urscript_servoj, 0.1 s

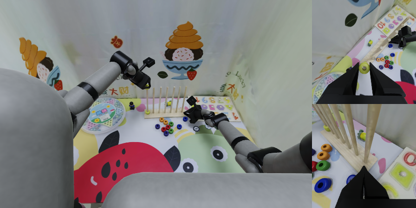R joints -10 11 -10 -63 -8 6 -39, 617 -113 23, 56 58 -59, 72 -69 0, 0. L joints -36 28 -30 -90 20 57 -31, 638 111 225, 41 -41 -82, -71 -71 -1, 28. Torso joints 698. Base. Camera 64 58 682, 69 1 -72, 1 -100 0
servoj([-0.1728, 0.1940, -0.1736, -1.1061, -0.1461, 0.1036, -0.6799]) # right
rq_move(255) # right
servoj([-0.6338, 0.4914, -0.5300, -1.5672, 0.3455, 0.9866, -0.5431]) # left
rq_move(177) # left
set_torso([0.698])
set_base([0.000, 0.000, 0.0000])

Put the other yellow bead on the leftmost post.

servoj([-0.1686, 0.2003, -0.1840, -1.1229, -0.1407, 0.1357, -0.6749]) # right
servoj([-0.6307, 0.4846, -0.5324, -1.5557, 0.3398, 0.9800, -0.5440]) # left
rq_move(255) # left
set_base([0.000, 0.000, 0.0003])
